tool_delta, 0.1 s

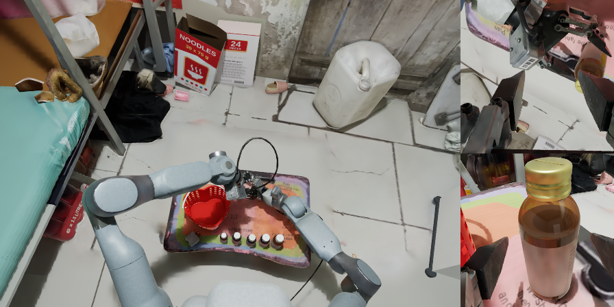R 64 1232 537, -78 35 53, 56 0 83, 75. L 92 1081 472, 36 90 26, -91 40 -13, 47. Camera 1304, 2 87 49, 100 -2 0

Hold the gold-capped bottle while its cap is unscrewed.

R497499509499500500460 L500500500500500500501
